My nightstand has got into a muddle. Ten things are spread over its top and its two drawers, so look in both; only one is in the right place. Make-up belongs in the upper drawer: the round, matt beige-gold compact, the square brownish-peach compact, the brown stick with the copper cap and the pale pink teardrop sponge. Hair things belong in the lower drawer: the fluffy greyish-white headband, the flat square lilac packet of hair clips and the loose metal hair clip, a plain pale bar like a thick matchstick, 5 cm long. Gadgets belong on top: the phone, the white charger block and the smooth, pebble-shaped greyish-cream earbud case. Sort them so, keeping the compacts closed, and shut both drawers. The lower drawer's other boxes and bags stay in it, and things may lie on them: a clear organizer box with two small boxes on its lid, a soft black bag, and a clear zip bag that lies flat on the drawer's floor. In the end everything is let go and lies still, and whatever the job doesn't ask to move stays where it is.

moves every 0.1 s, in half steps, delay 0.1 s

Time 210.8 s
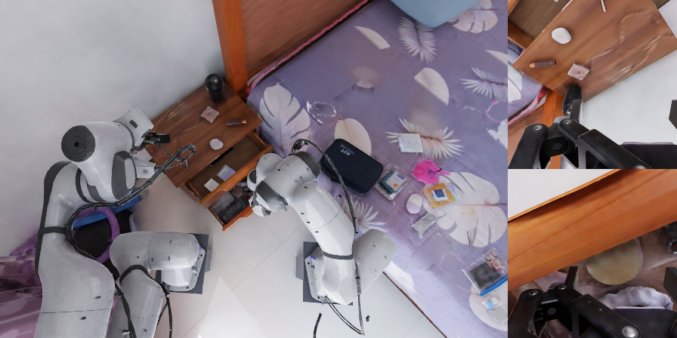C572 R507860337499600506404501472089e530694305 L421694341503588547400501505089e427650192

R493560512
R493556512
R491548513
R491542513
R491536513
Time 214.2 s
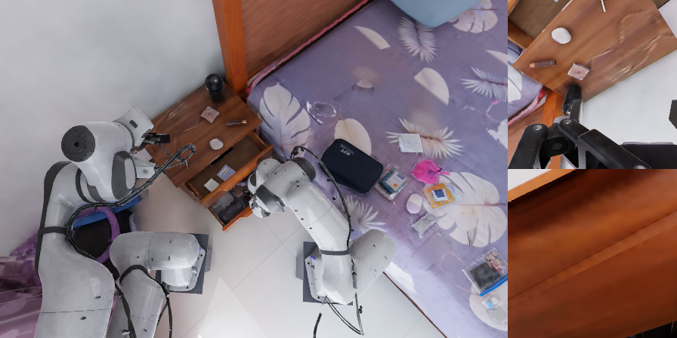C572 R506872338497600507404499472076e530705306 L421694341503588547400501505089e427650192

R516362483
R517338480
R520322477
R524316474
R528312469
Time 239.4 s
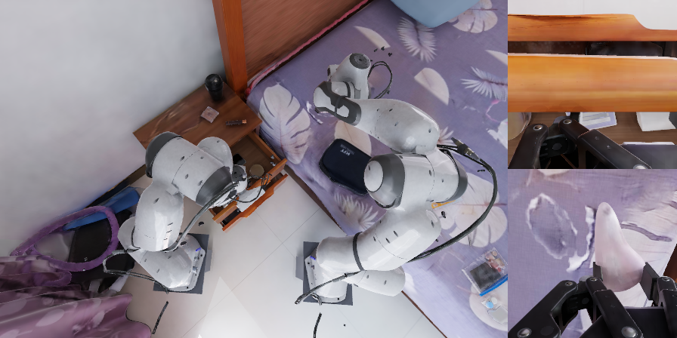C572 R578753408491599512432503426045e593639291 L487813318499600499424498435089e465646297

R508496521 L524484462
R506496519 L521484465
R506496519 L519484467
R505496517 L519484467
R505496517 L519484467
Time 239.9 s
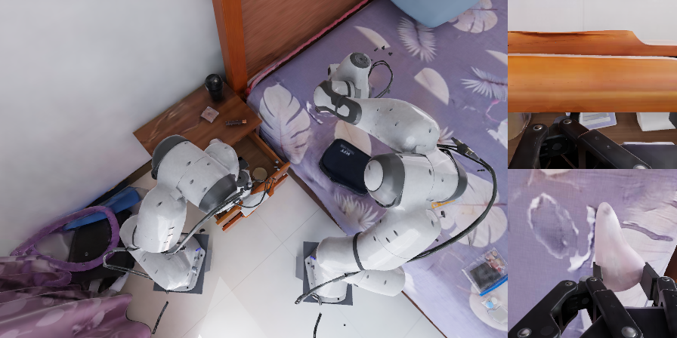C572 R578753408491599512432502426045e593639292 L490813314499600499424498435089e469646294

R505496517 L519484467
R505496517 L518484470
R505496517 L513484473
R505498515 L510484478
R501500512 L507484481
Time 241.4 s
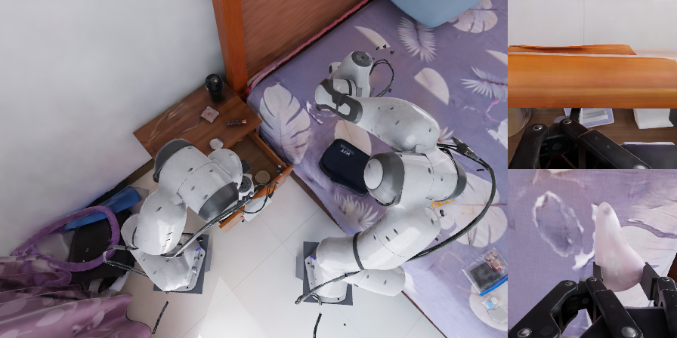C572 R579752410490599513432503427045e593640293 L493812309500600499424500435089e470644291

hold
hold
hold
hold
L461502501494490502494
L420504503488482503494
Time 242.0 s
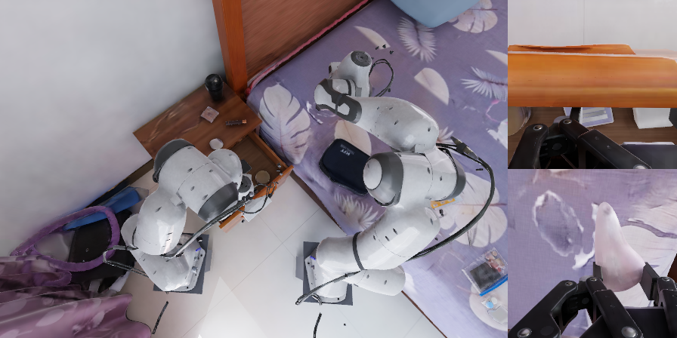C572 R579752410491599513432503427045e593640293 L493812309500600499425499434088e468644292

L397506503485480505500
L386504511485480505500
L401502512487486504500
L419500509488492503500
L445500506491498505500
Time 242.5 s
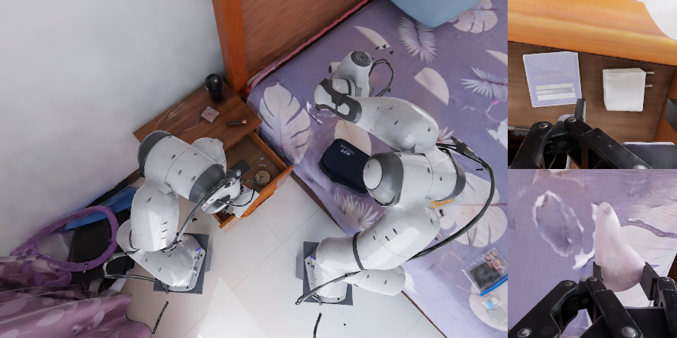C572 R579752410491599513431503427045e593640293 L476813310499600492437493423083e460644298

L466498504493502504500
L480498504495506504500
L487498504496508501500
L487498504496508501500
L487498506496506501500
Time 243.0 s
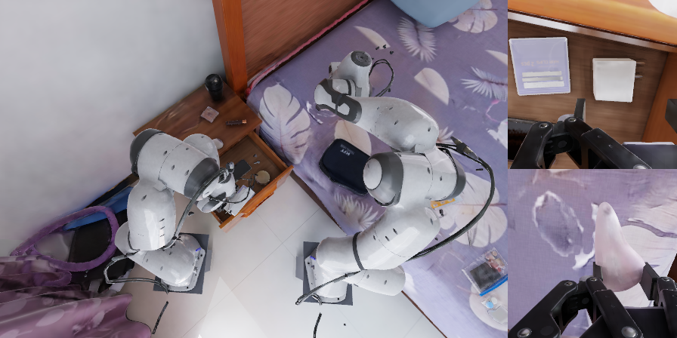C572 R579752410491599513431503427045e593640293 L473813309499599490438491422083e457643300

L485498506497506503500
L485498506497508503500
L485498506499508502500
L486500508499508502500
L485500506499508502500
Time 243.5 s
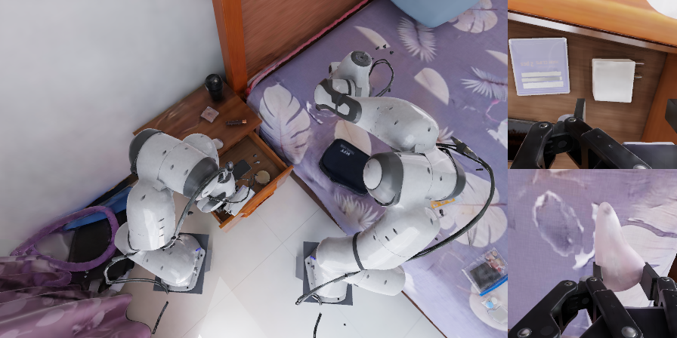C572 R579752410491599513431503427045e593640293 L473813309498599489438491422083e456643300

L486500508499508502500
L486500508499508502500
L488500508499508502500
L488500508499508502500
L488500508499508502500
L486500508499508502500
L486500508499508502500
L488500508499506502500
L488500508499506502500
L488500508499506502500
L488500508499506502500
L488500508
L486500508
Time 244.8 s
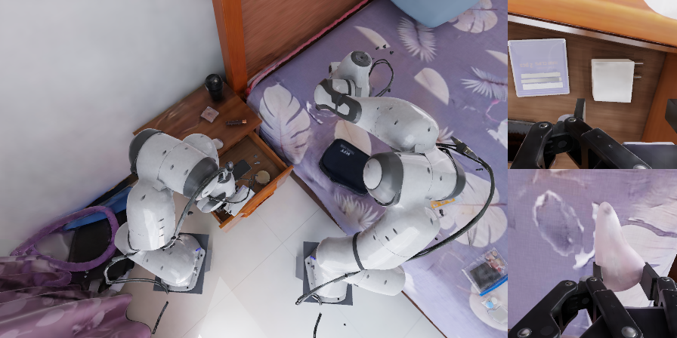C572 R579752410491599513431503427044e593640293 L473813309498599489437490423083e456643300

L488500510
L492500509
L494500508
L496500507
L496502507
L500528508
L505556511500498500500
L505556511
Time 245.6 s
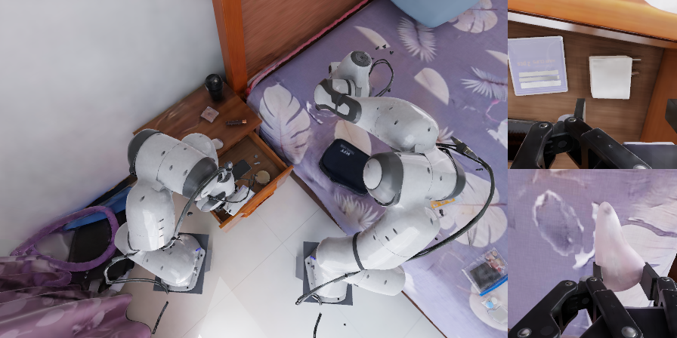C572 R579752410491599513431503427044e593640293 L472814310497599489436490424083e457645302

L507572508
L506580507
L504576507
L504572507
L502566508
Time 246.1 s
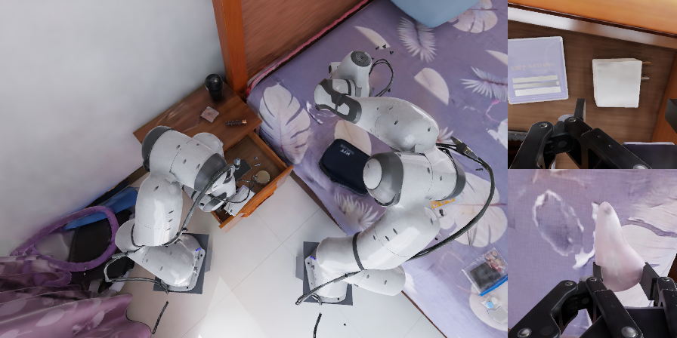C572 R579752410491599513431503427044e593640293 L472821309497599488436489424083e461651306

L502560508
L500552508
L500546508
L500544508
L500542508
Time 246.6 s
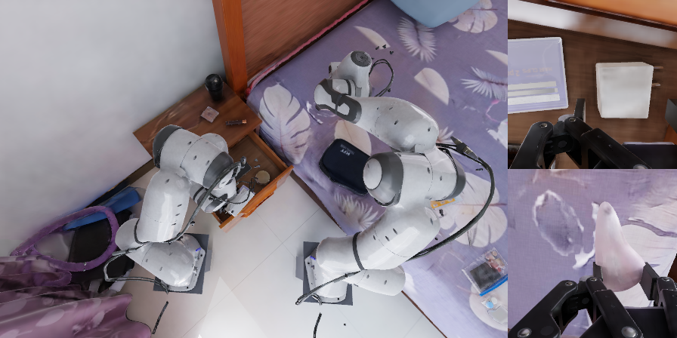C572 R579752410491599513431503427044e593640293 L473827310497599488436489424083e464658310

L500538506
L497536505
L497532503
L497528503502500499460
L497526503502500499460
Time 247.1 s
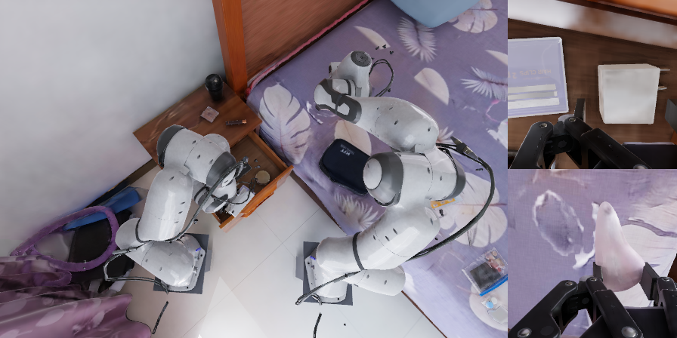C572 R579752410491599513431503427044e593640293 L473830309497599487436489424080e465660311

L497522505502500499460
L497522505502500499460
L497520505502498499460
L497520505502498499460
L497520505502498499460
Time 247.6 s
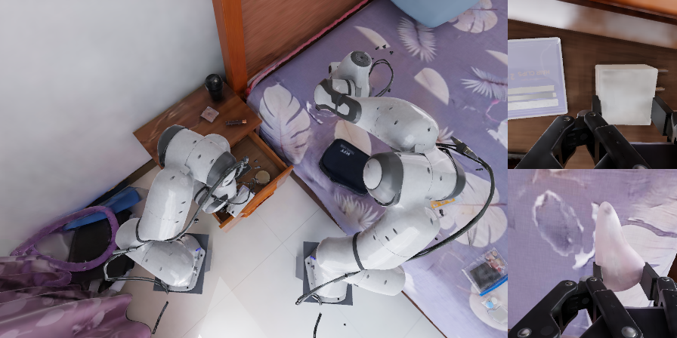C572 R579753410491599513431503427044e593640293 L473830309497599487436489424055e465660311

L497520505502498499460
L497520505
L497520505
L493484498502502499490
L491448490
L486414502502520499490
L484382515502534499490
L478370544502546499490
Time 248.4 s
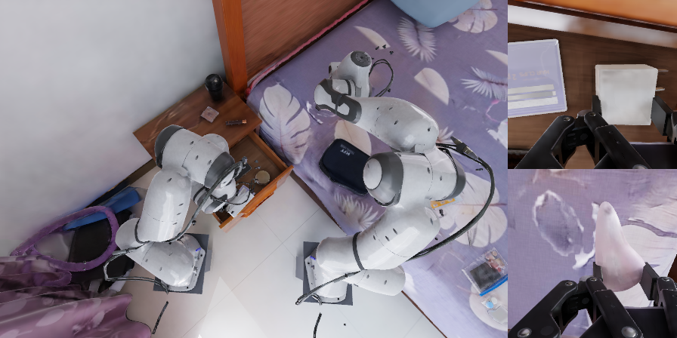C572 R579753410491599513431503427044e593640293 L472824310497599488431489429055e462654308

L472368567502552499490
L462376584500554500490
L458386592500554500490
L460396597501554502490
L465402606501556502490
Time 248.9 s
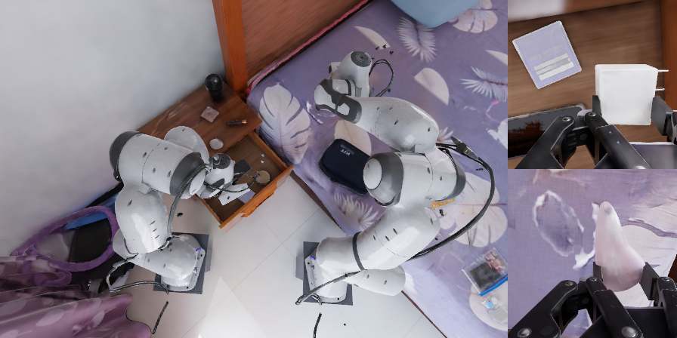C572 R579753410491599513431503427044e593640293 L467802327493599491410490457055e445637296

L467408606501558502490
L468412603500558500490
L463418601498556501490
L460422597498554501490
L454428597498554501490
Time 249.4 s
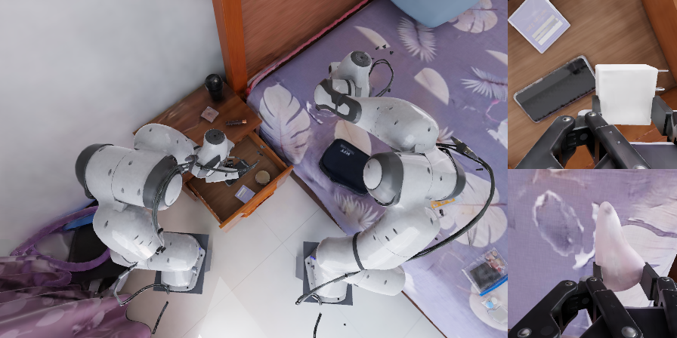C572 R579753410491599513431503427044e593640293 L460789345490599494401490488055e437631288

L449434596498556501490
L438444595498556501490
L432452595496554499490
L425466591496554499490
L422478588496554499490
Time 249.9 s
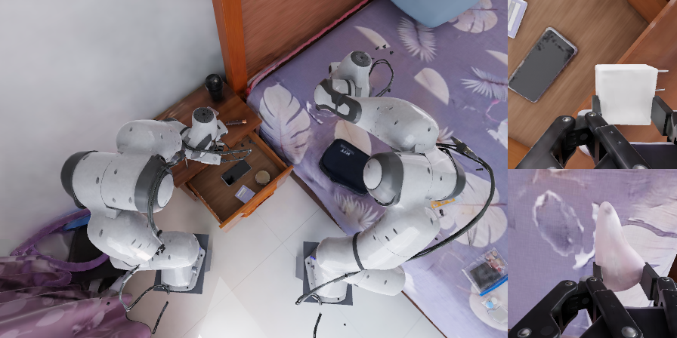C572 R579753410491599513431503427044e593640293 L448778363488599499403489523055e433630286

L437512569496542499490
L453546552496530499490
L474568533496518499490
L491576526496510499490
L500570521498506499490
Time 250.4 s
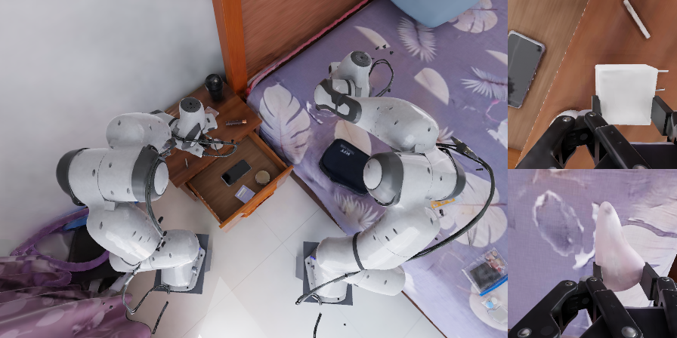C572 R579753410491599513431503427044e593640293 L438781370488599499409489541055e429632291

L501558518
L503546518
L503536516
L505528515
L504524513
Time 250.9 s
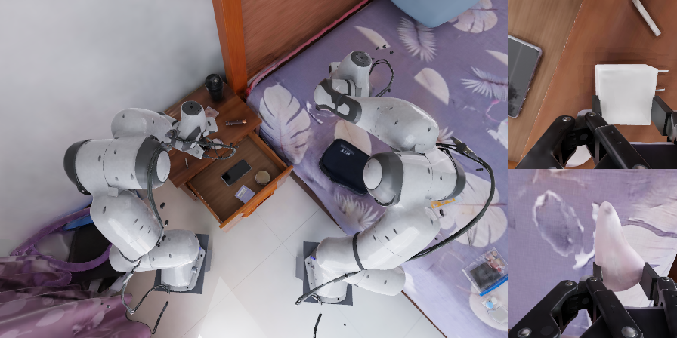C572 R579753410491599513431503427044e593640293 L438787371488599498410490543055e428636297

L504520513
L503518512
L503518510
L502518506
L502518506502496499523
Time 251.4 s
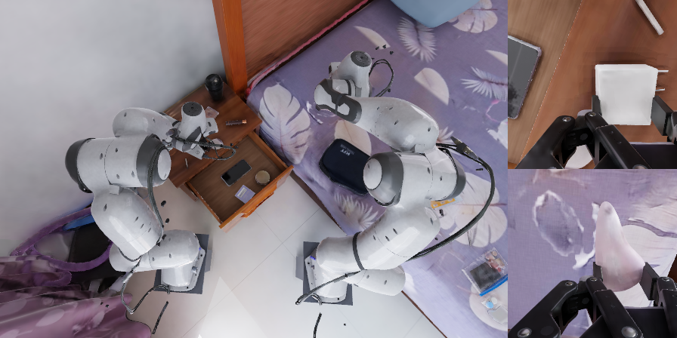C572 R579753410491599513431503427044e593640293 L438789371488599498410490543055e428636298

L502516508502496499523
L502514508502498499523
L502514508502498499516
L502514508502498499506
L502514506
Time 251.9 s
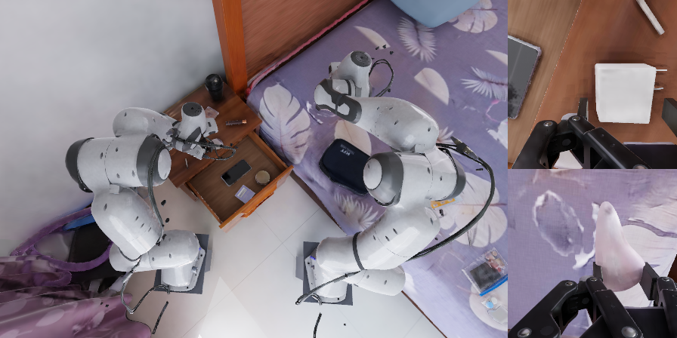C572 R579753410491599513431503427044e593640293 L438789371489599499410490543078e428637299

L502514506
L502514506
L502514506
L502514506
L502514506
L501512504
L501506504
L502502506
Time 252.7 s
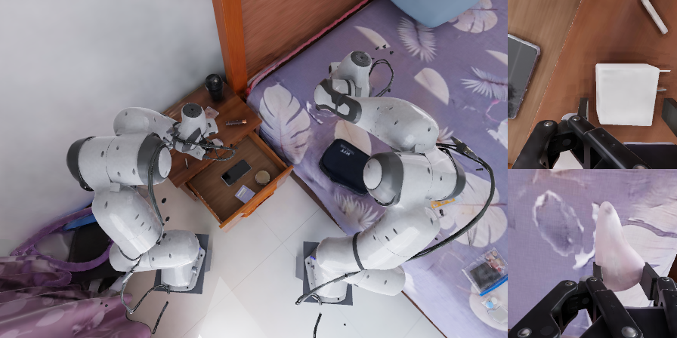C572 R579753410491599513431503427044e593640293 L438791371489599499410490543078e428637299

L502500506
L502500506
L501500504
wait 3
L501476496
L499452488
L503424503500500500512
L505398515500500500512
L510408555497506497509
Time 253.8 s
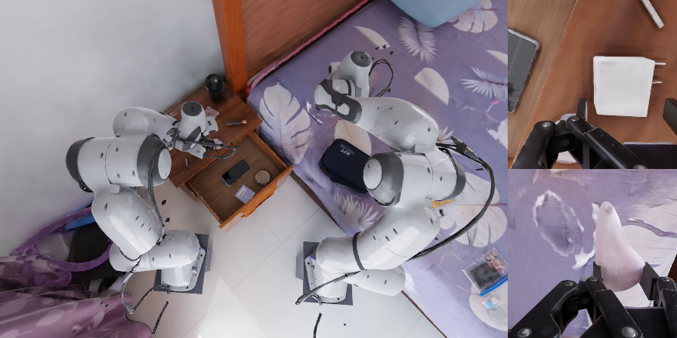C572 R579753410491599513431503427044e593640293 L439783375489599501410489541089e429636298

L515430592496510493500
L519462620495514489500
L523492635494516487500
L527514640492516486500
L530526643491514484500
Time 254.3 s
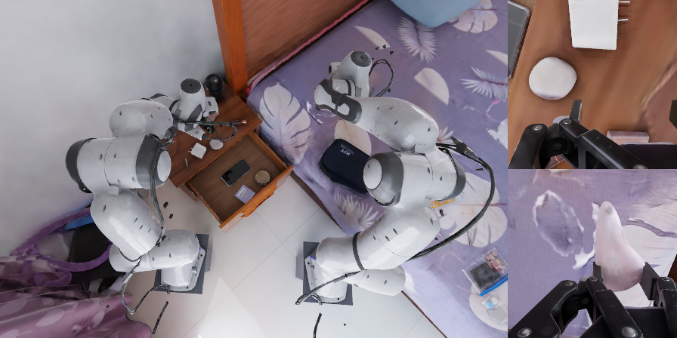C572 R579753410491599513431503427044e593640293 L441775394491600504412490547089e428639301

L530526631491514484500
L528522617492512486500
L525516593492510486500
L522508575492508488500
L520504553493508490500
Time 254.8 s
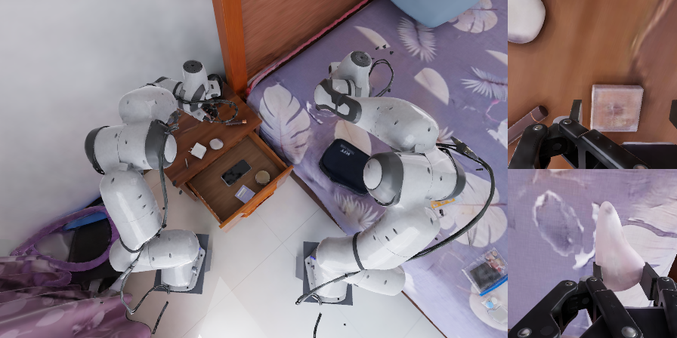C572 R579753410491599513431503427044e593640293 L444779415496600503414495551089e427650314

L517500535493506490500
L516496518493506492500
L512494507493504492500
L512494499493504492500
L511492495493504492500
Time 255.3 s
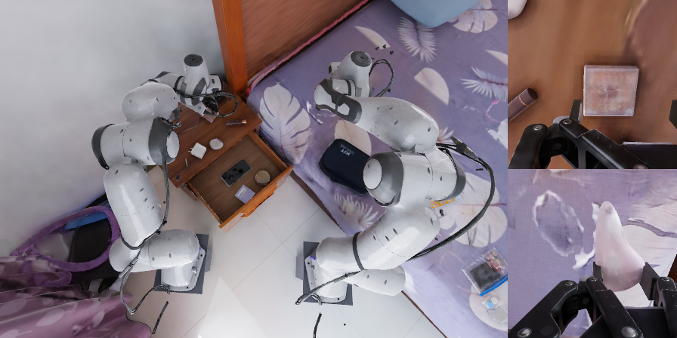C572 R579753410491599513431503427044e593640293 L445780420497600502415496552089e427655317

L511492495494504493500
L511492495494504493500
L510492493494504493500
L510494493494504493500
L510494493494504493500
L510494493494504493500
L510494493494504493500
L510494493494504493500
L507494496496504493500
L503494497496502495500
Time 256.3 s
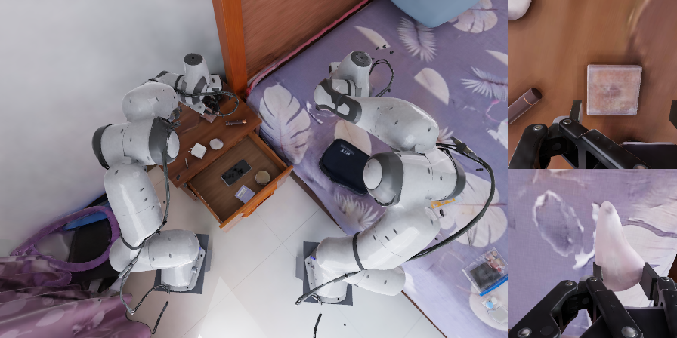C572 R579753410491599513431503427044e593640293 L446779419498600500416499554089e427655318

hold
hold
hold
hold
hold
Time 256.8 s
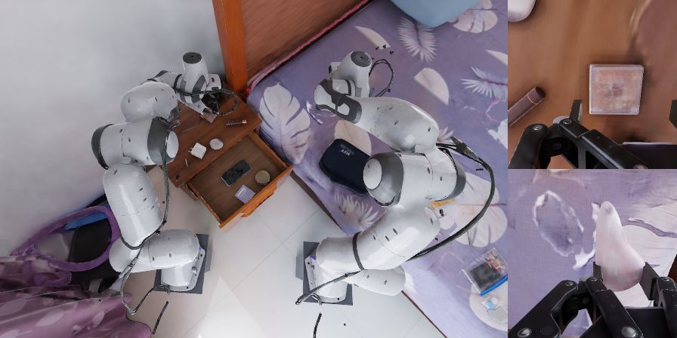C572 R579753410491599513431503427044e593640293 L446779419500600499416500554089e426655318

hold
hold
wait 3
L509528508
L515554514
L513554515
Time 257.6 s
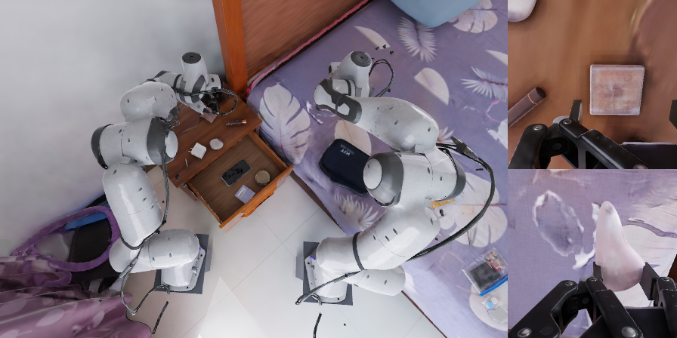C572 R579753410491599513431503427044e593640293 L447780419500600499416501554089e426656319

L511564516
L505560515
L501548516507500502500
L498542515507500504500
L494536514506500507500
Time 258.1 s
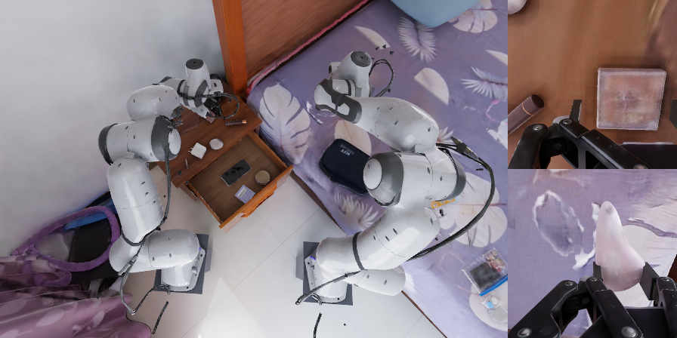C572 R579753410491599513431503427044e593640293 L449791419503600497416504554089e426662322

L493530512506500507500
L494528514506500507500
L494524514506500507500
L491520513506500507500
L491518513508500506500
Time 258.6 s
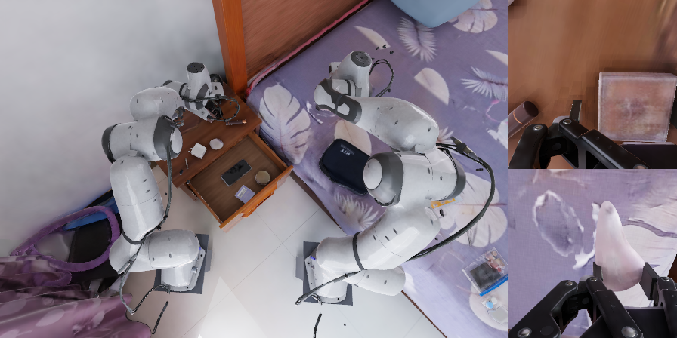C572 R579753410491599513431503427044e593640293 L449795419503600496416504554089e426665324

L491516513508500506500
L491514513507500508500
L493514511506500507500
L491516505506500507500
L492516500506500507500
L492516500506500507500
L492516500506500507500
L492516500506500507500
L492516500506500507500
L492516500506500507500
L491516498504500507500
L491516498504500507500
